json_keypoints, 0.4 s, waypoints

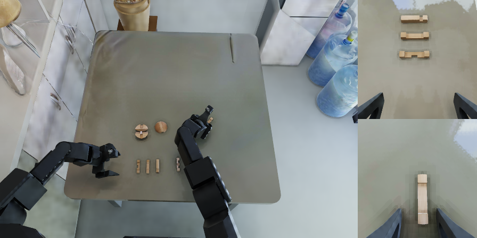R 635 -162 13, 50 -39 -77, -62 -78 -1, 41. L 417 201 68, 3 -64 -77, -100 -5 0, 81. Camera 78 -49 1154, 45 0 -89, 3 -100 1
{"right": {"points": [574.4, -114.8, 105.8, 653.5, -138.0, 13.5, 615.9, -185.6, 13.2]}, "left": {"points": [412.8, 278.0, 159.5, 366.5, 198.4, 67.5, 467.3, 203.8, 67.5]}}

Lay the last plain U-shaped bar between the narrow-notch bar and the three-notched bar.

{"right": {"points": [575.9, -116.9, 105.8, 655.4, -142.4, 14.4, 617.4, -189.7, 14.7]}, "left": {"points": [412.8, 277.9, 159.6, 366.2, 198.3, 67.5, 467.7, 203.6, 67.6]}}
